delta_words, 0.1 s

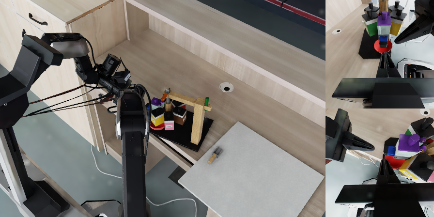R -80 952 821, 23 62 75, 96 0 -30, 0. L -101 960 877, 83 37 -41, -44 0 -90, 0. Camera 1073, 0 75 66, 100 0 0

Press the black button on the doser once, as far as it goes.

R right 0 L right 5 down 1 near 3 tipnear 1 cw 1
